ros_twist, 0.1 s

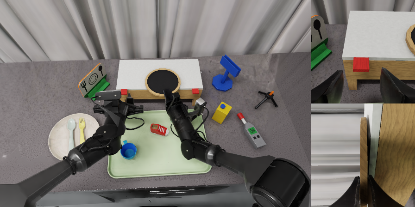R 410 -50 138, 95 31 -2, -2 -1 -100, 7. L 382 114 148, 89 -1 -47, -1 -100 0, 43. Camera 4 -2 722, 53 0 -85, -2 -100 -1

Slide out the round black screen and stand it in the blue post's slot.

right_twist: {linear: {x: -0.002, y: 0.001, z: 0.026}, angular: {x: 0.00, y: 0.00, z: 0.00}}
right_gripper: {position: 0.000}
left_twist: {linear: {x: 0.000, y: 0.000, z: 0.000}, angular: {x: 0.00, y: 0.00, z: 0.00}}
left_gripper: {position: 0.043}
